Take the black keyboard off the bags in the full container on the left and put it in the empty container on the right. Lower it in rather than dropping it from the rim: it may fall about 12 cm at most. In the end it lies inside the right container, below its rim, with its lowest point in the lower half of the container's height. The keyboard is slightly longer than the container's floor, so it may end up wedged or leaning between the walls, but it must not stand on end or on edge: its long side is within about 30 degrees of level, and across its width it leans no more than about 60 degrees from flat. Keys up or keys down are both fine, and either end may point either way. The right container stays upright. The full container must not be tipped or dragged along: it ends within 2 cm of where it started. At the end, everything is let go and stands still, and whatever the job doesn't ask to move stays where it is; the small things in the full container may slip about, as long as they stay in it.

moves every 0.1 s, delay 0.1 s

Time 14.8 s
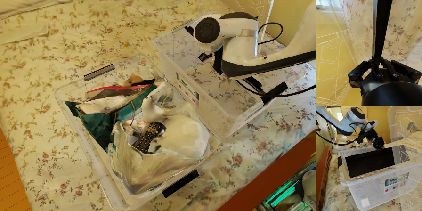C555 R556663435528572563435563457026e621559330

R514553503501499499490
R513547502501499500490
R512543501501498500490
R510535500
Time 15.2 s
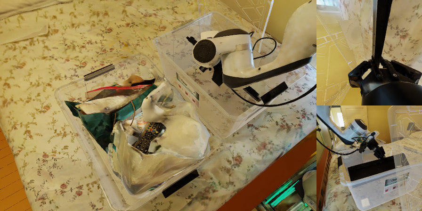C555 R559677437530569565437566459026e616562334

R509529498
R508522497
R507518497
R506514498
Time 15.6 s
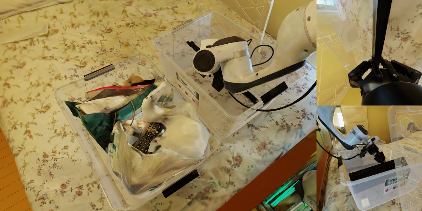C555 R560683437531569566437567460026e614564336

R505513499
R505511499
R505510499
R504510499
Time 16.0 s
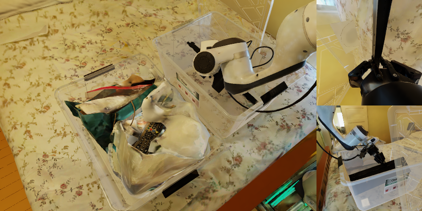C555 R561683437531568566437567460026e613565337

R504510499
R504509499
R503506499
R501503499
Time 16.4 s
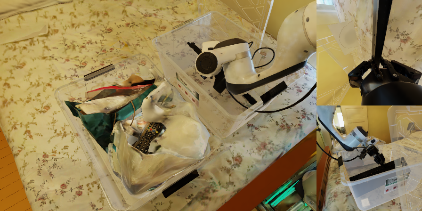C555 R562686437529570565437565458026e614565337

hold
R498498499
R498498499
R498498499
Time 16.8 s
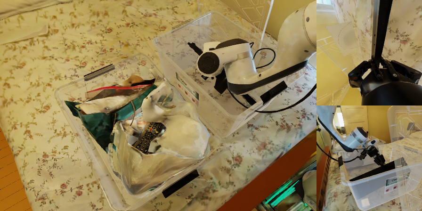C555 R562686437528570565437565458026e614565337

R498498499
R498497499
R498498499
R498498499
R498498499
R498498499500500499518
R498499500500500499518
R498499500500500499540
R501501499500501499538
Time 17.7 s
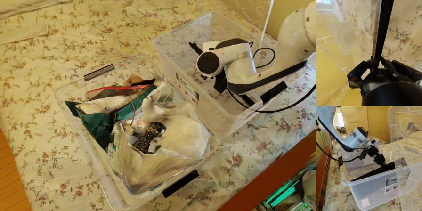C555 R560685437527570566437565458041e614565337

R505504496499501498540
R507504495499502498537
R505495490498502500528
R502486485497502501519
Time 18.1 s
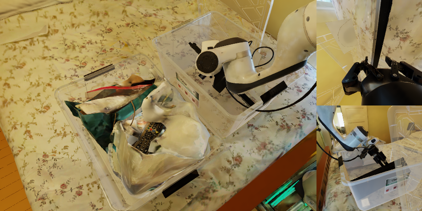C555 R560684437527570566437565457077e614564337

R500475480496502503510
R501467476494502504500
R504459474492502507500
R506454473491502508500
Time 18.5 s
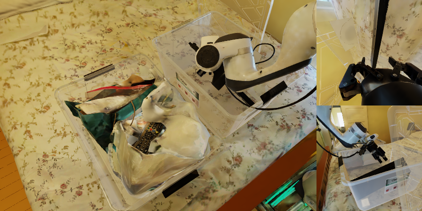C555 R556676434523573565434560456088e619561333

R508444474488502512500
R508436475486501515500
R508430477485501517500
R506427477485500519500
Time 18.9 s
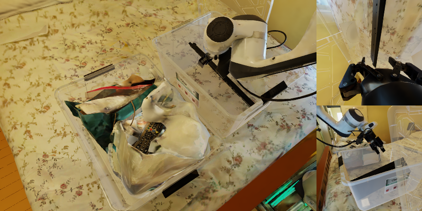C555 R554656430514582556426546451088e629555325

R506452481489500514500
R507477485493500508500
R508501487495501502500
R506515489495501500500
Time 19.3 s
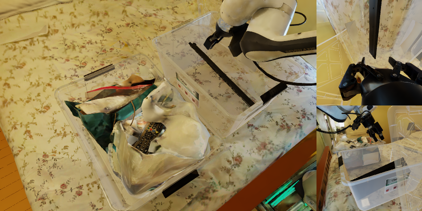C555 R555640427503586551422534448088e638552319

R505516492496501500500
R505513494496501500500
R504509497497501500500
R502505499
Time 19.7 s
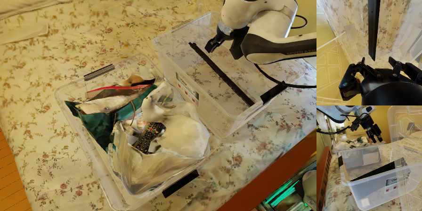C555 R556643425504587548422533447088e639551318

R500502500
hold
hold
hold
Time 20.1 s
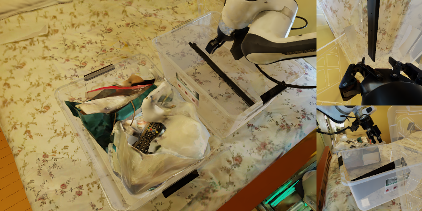C555 R556644425504588548421532447088e639551318

hold
hold
hold
hold
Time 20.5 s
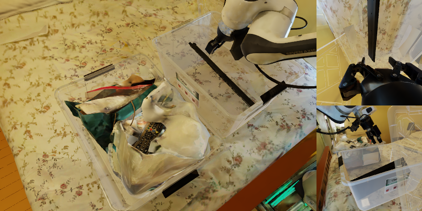C555 R556644424504588548421532447088e639551318

hold
hold
hold
hold
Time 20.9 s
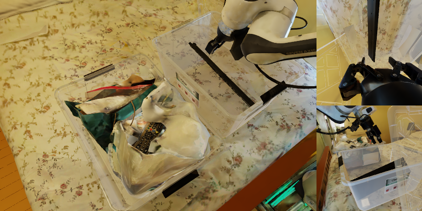C555 R556644424504588548421532447088e639551318

hold
hold
hold
hold
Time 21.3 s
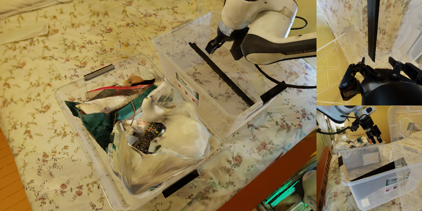C555 R556644424504588548421532447088e639551318

done
